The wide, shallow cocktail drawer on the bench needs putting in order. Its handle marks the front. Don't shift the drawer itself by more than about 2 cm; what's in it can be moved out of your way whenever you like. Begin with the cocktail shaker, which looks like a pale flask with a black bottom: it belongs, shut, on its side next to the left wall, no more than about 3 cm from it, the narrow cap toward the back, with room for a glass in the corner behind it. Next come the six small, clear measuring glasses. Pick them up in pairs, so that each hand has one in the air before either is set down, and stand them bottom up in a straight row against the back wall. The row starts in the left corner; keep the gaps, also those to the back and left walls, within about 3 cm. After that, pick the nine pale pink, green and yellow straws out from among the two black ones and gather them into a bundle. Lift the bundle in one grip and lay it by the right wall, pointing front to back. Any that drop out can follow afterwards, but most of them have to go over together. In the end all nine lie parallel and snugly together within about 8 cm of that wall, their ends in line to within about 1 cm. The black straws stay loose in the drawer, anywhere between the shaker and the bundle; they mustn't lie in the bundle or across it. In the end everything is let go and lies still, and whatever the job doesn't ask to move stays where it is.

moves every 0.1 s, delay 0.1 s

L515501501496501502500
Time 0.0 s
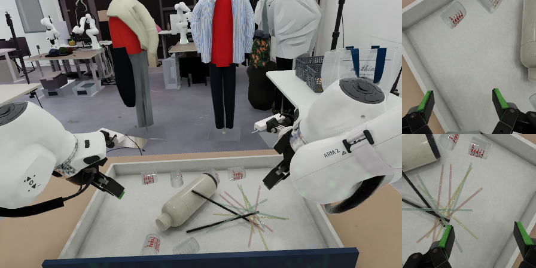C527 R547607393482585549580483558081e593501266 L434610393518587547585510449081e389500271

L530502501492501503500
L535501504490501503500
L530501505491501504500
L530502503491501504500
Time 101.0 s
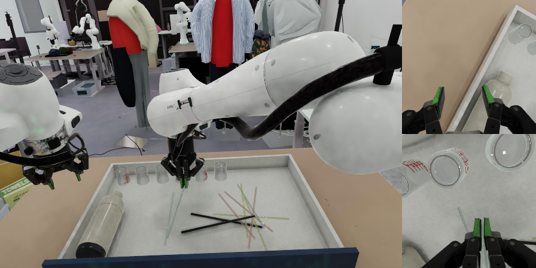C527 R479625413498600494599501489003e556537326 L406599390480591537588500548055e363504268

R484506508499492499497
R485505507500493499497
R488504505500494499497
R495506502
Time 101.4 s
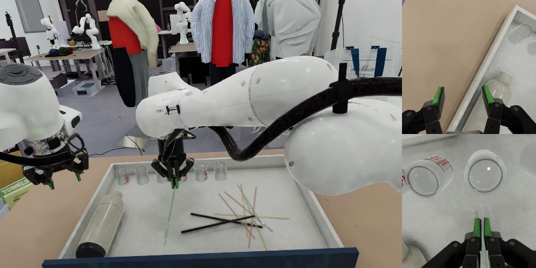C527 R473627416499600493600500499003e552546329 L406599390480591537588500548055e363504268

R500507502
R500509501
R499509500
R499508500
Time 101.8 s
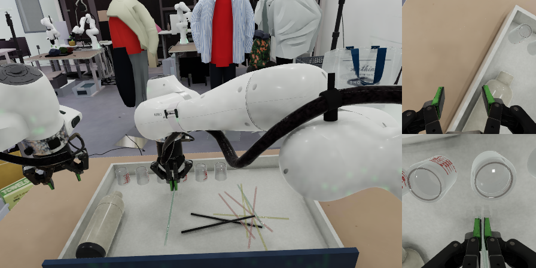C527 R473630416500600492600500499003e551548330 L406599390480591537588500548055e363504268

R499507501
R499506501
R500505501501500500514
R500503501501500500511
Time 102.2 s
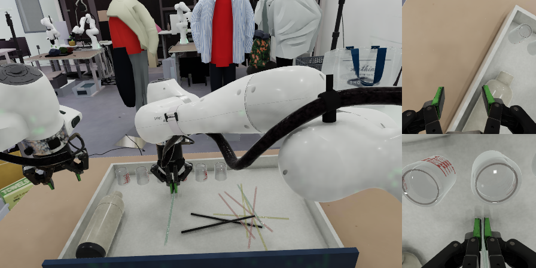C527 R473632416499600492600500499004e551549330 L406599390480591537588500548055e363504268

R500501501501500500509
hold
hold
hold
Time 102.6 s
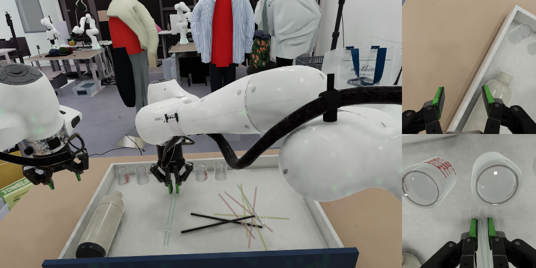C527 R473632416499600493600501499013e551548330 L406599390480591537588500548055e363504268

hold
hold
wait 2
R501489499
R501477499500501500500
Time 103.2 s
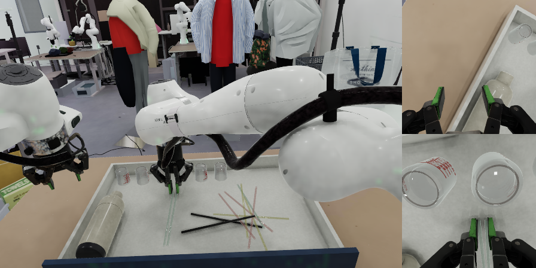C527 R473632416499600493600501499013e551546330 L406599390480591537588500548055e363504268

R507479491500509500500
R512491485500515500500
R516503480501518500500
R515501481501519500500
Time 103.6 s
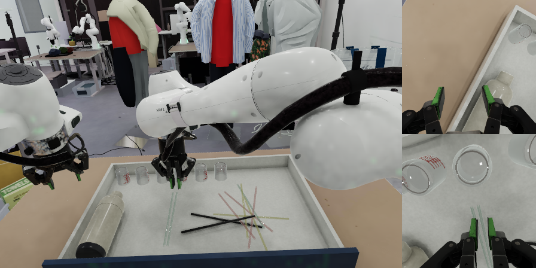C527 R477626412499600494598500480013e554538325 L406599390480591537588500548055e363504268

R515499480500519500500
R514500481500519500500
R515501481501519500500
R514500481501518500500
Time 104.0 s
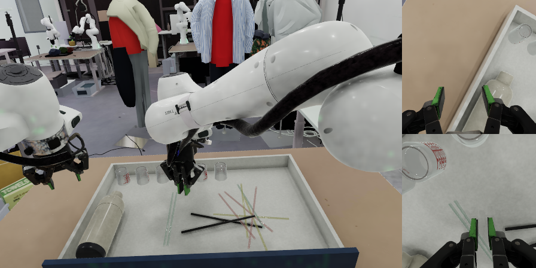C527 R483626404498600496588500453013e559527319 L406599390480591537588500548055e363504268

R514500480501518500500
R514500481501519500500
R515501481501519500500
R515500480501519500500
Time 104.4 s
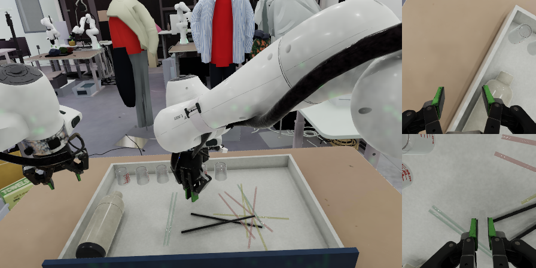C527 R489625397498600498572500430013e563519311 L406599390480591537588500548055e363504268

R515500481501519500500
R514500481501519500500
R514499481500518500500
R514499481500518499500
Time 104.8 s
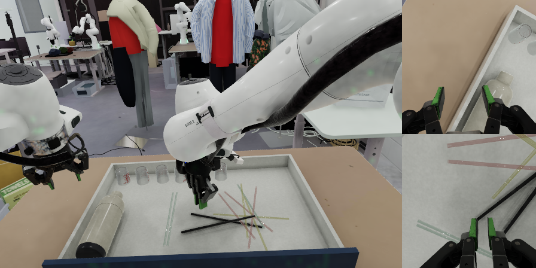C527 R496625389498600499549500413013e567514304 L406599390480591537588500548055e363504268

R513499483500517499500
R510500485501514499500
R509501489501511500500
R505500494500506500500
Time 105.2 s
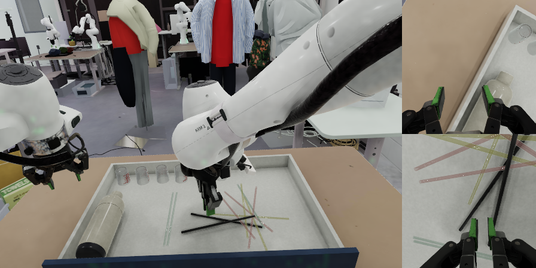C527 R501625383499600500529500404013e570510299 L406599390480591537588500548055e363504268

R504500496500505500500
R502500495500506500500
R504500493500506500500
R504499493500506500500
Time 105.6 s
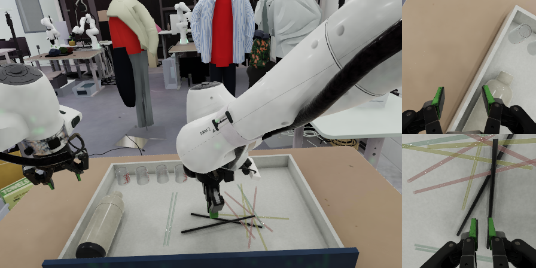C527 R502625381499600500521500402013e571509297 L406599390480591537588500548055e363504268

R504499495500506500500
R503500494500506500500
R502500496500504500500
R501500498
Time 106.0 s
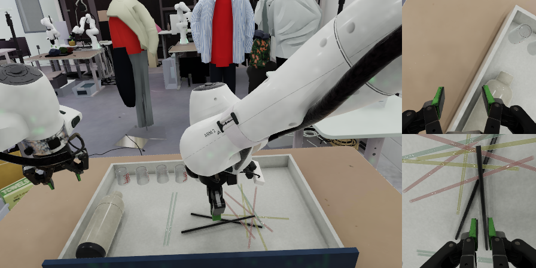C527 R504625378499600500513500401013e572508295 L406599390480591537588500548055e363504268

hold
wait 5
R499508500
R499516500
R499517500
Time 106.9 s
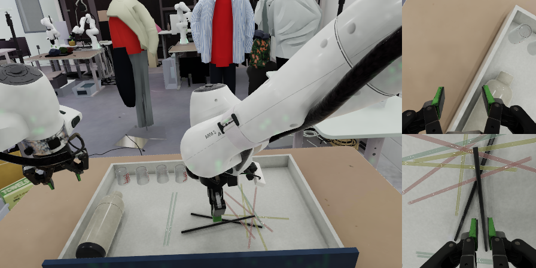C527 R504628378499600500513500401013e572508296 L406599390480591537588500548055e363504268

R500512500
R500506499
R500507499
R500505500500500500487
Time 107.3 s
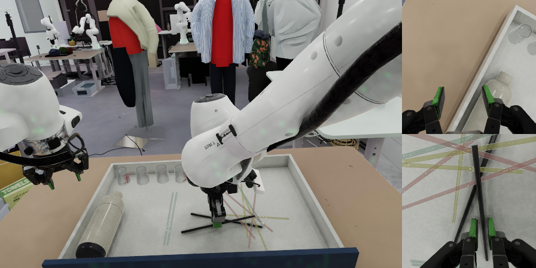C527 R504632378499600500513500401013e571509297 L406599390480591537588500548055e363504268

R499502500500500500487
R500499500500500500489
R500500500500500500495
R500496499
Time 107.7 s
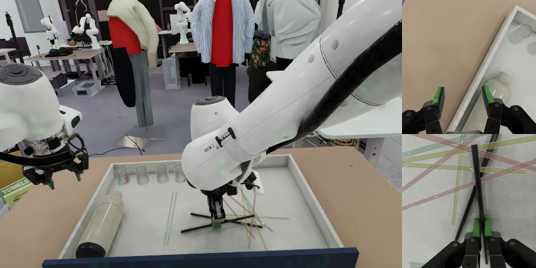C527 R504632379499600500514500401004e571509297 L406599390480591537588500548055e363504268

R500493499
R501485499
R501480499
R501477499
R501477499
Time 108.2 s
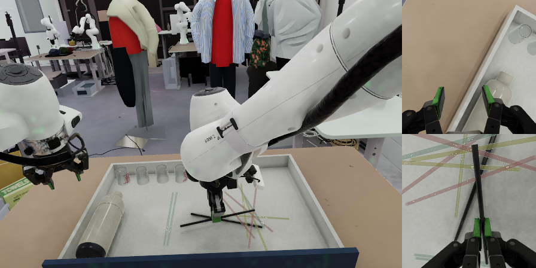C527 R504625379499600500513501401003e572508296 L406599390480591537588500548055e363504268

R500487500
R500495500
hold
hold
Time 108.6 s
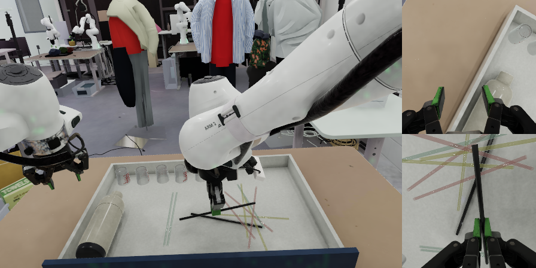C527 R504622378499600500513500401003e573507294 L406599390480591537588500548055e363504268

hold
hold
R497501500500491500497
R495502501500483501497
R493503503500481501497
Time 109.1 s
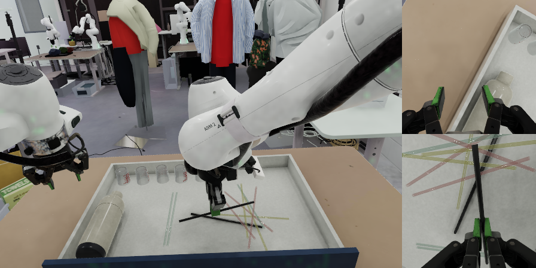C527 R503622378499600500526500403003e573508295 L406599390480591537588500548055e363504268

R493503503499481502497
R492502502499480502497
R493501502499480501497
R494502502499481501497
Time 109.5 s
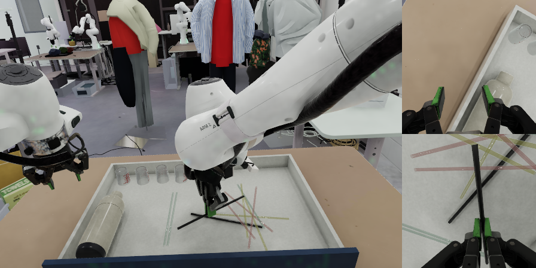C527 R500623379497600499553501415003e572509296 L406599390480591537588500548055e363504268

R493502502499481501497
R493502502499480501497
R493502502499480501497
R493502502498481501497
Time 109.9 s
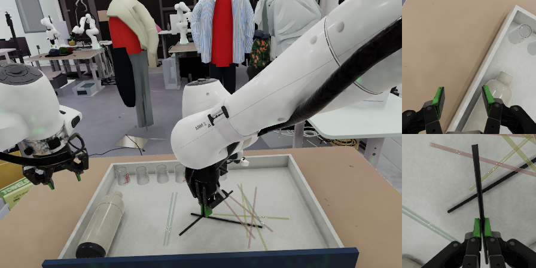C527 R497624380497600497575501434003e570510299 L406599390480591537588500548055e363504268

R493502502498481501497
R493501502498480501497
R493502501498480501497
R493502502498481500497
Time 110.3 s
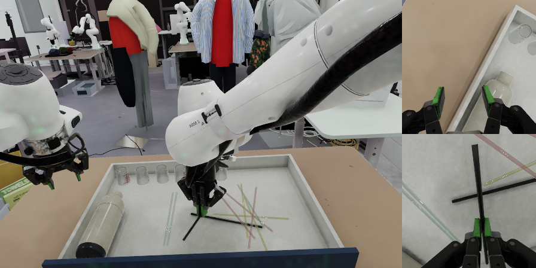C527 R495624381496600494591501459003e569512301 L406599390480591537588500548055e363504268

R493502502498481500497
R493501502499480500497
R494502502499480500497
R495505502499483500497
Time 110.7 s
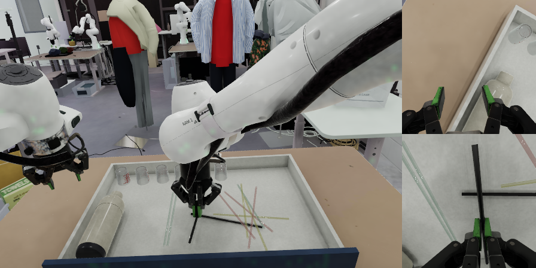C527 R492625382498600492599501487003e567514304 L406599390480591537588500548055e363504268

R495508502499486500497
R498513502499493500497
R500516501
R500513501
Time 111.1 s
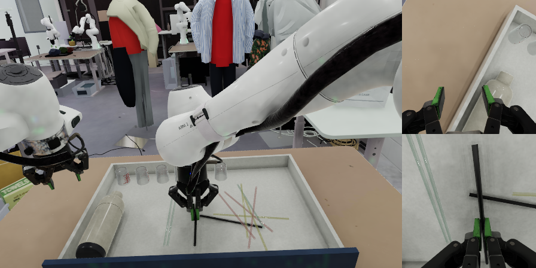C527 R491630382499599490600501499003e565516307 L406599390480591537588500548055e363504268

R500509500
R500502500500499500514
R500501500500499499511
R500501500501500500509
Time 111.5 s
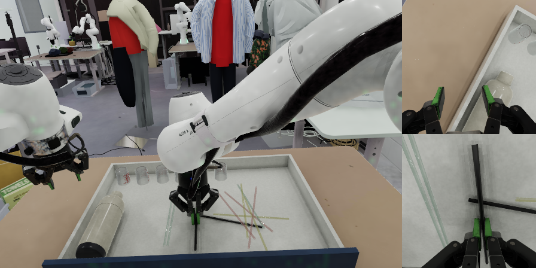C527 R491632382499599490600501499014e565516308 L406599390480591537588500548055e363504268

hold
R500494500
R501486500
R501475500
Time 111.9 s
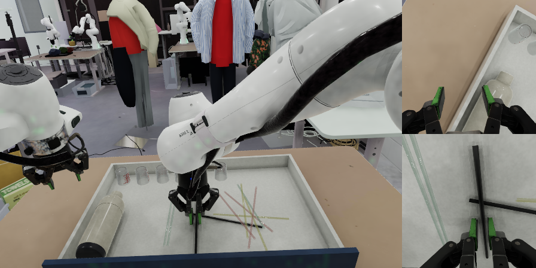C527 R490630382499600491600501499013e565516307 L406599390480591537588500548055e363504268

R501471499
R500482499
R500495499
R500505499
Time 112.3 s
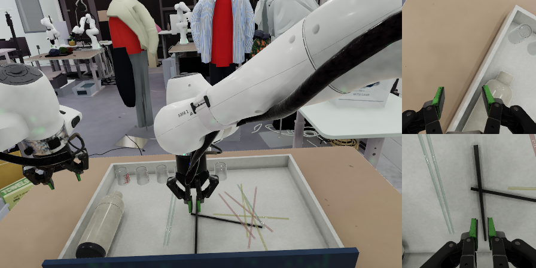C527 R491622382499600490600501499013e567514305 L406599390480591537588500548055e363504268

R499503500
hold
hold
hold
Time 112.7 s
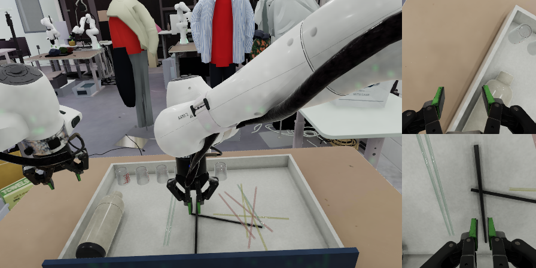C527 R491623382499600491600501499013e567514305 L406599390480591537588500548055e363504268

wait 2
R513502508501494500500
R526504515502488500500
R528504517503489500500
R525504515503489500500
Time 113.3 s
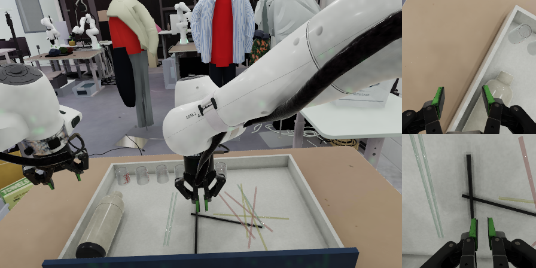C527 R499624387500600492599501511013e569513305 L406599390480591537588500548055e363504268

R522504513504488500500
R525504515503489500500
R516503509502494500500
R509502506501495500500
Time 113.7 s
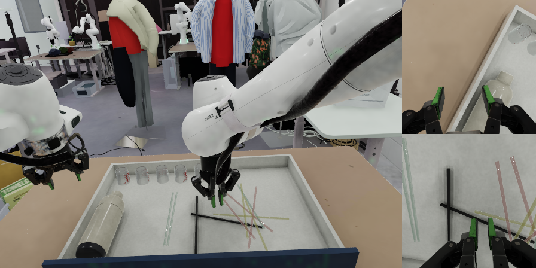C527 R507625392501600496597500524013e572512305 L406599390480591537588500548055e363504268

R509502506502494501500
R514502508502494501500
R512501507501495500500
R507501504501496500500
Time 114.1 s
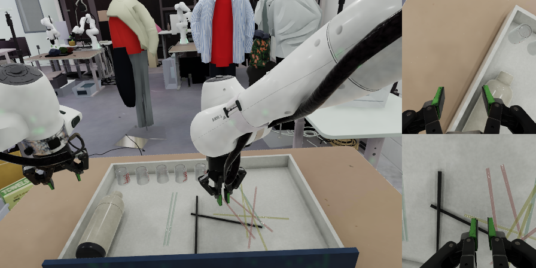C527 R511626394500600498595501532013e573512305 L406599390480591537588500548055e363504268

R506501505501497500500
R507502505501497500500
R507501505501497500500
R506501504501497500500
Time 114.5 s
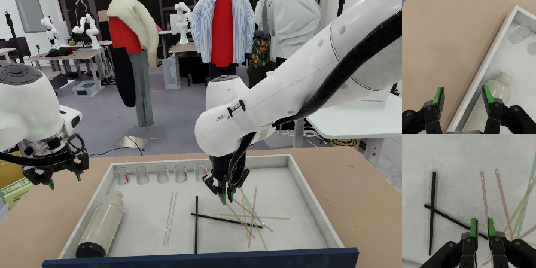C527 R513626396500600498593501536013e574512305 L406599390480591537588500548055e363504268

R505501503
R502500502
hold
hold
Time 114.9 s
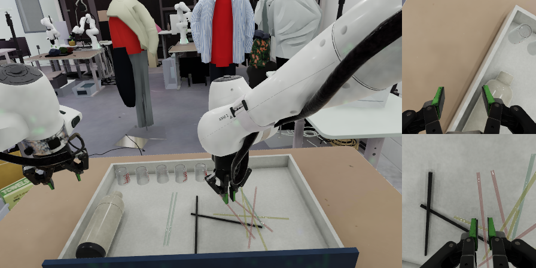C527 R514626396500600499593501537013e574512305 L406599390480591537588500548055e363504268

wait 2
R501503501
R500506501
R500507501
R500507501
R500507500
R500506500
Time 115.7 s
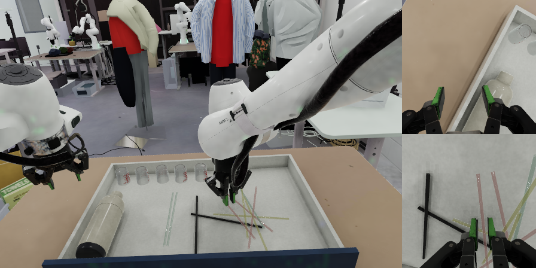C527 R515629396500600499593501537013e574512306 L406599390480591537588500548055e363504268

R500507501
R500507501
R500506501
R499507501
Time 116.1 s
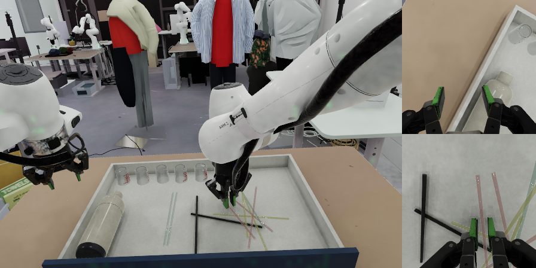C527 R515631396500600499593501537013e573513307 L406599390480591537588500548055e363504268

R500507501
R500507500
R500505500
R500503501
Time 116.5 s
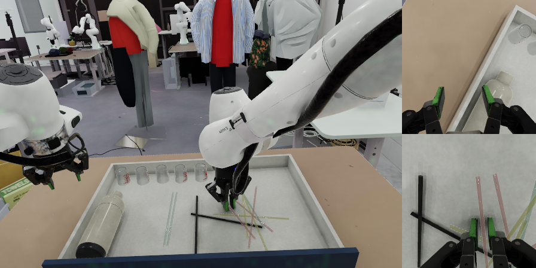C527 R515633396500600499593501537013e573513308 L406599390480591537588500548055e363504268

R500503501
R500504501
R500504500
R500504500
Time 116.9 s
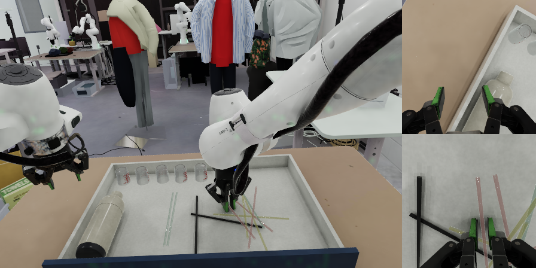C527 R515634396500600499593501537013e573513308 L406599390480591537588500548055e363504268

R500500500
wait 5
R500500500500500500487
R500501500500500500487
R500501500500500500489
hold
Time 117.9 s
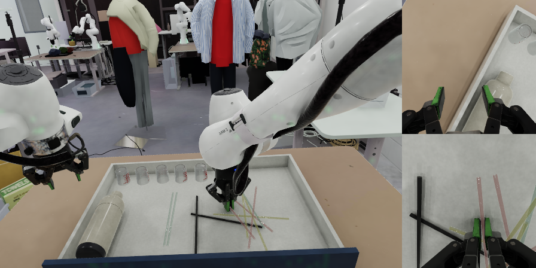C527 R515634396500600499593501537004e573513308 L406599390480591537588500548055e363504268

R500497500
R500494500
R500486500
R500480499
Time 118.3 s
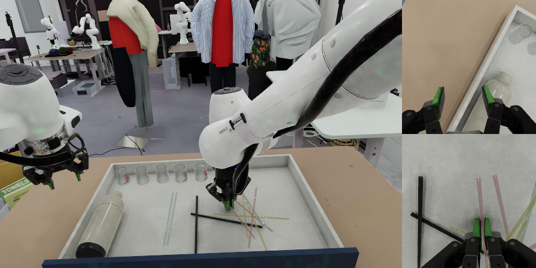C527 R515632396500600499593500537004e573513307 L406599390480591537588500548055e363504268

R500476499
R500477499
R499486500
R499496499
